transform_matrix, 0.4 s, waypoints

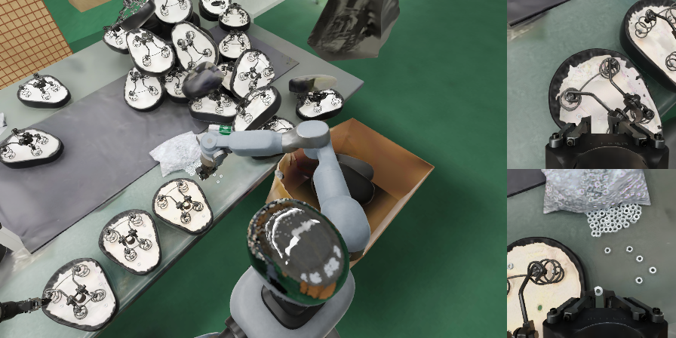R 610 -128 110, 24 14 -96, -16 -97 -19, 12. L 523 554 183, 18 -30 -94, -51 -84 17, 24. Camera -49 150 1228, 42 -36 -84, -65 -76 0
right matrix: 0.957 -0.162 0.242 0.610 -0.201 -0.969 0.143 -0.128 0.211 -0.185 -0.960 0.110; gripper: 0.012
left matrix: 0.839 -0.515 0.177 0.523 -0.452 -0.840 -0.300 0.554 0.303 0.171 -0.937 0.183; gripper: 0.024

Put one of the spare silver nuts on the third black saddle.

right matrix: 0.960 -0.121 0.252 0.614 -0.192 -0.940 0.282 -0.062 0.203 -0.319 -0.926 0.094; gripper: 0.000
left matrix: 0.839 -0.515 0.177 0.523 -0.452 -0.840 -0.299 0.554 0.303 0.171 -0.938 0.183
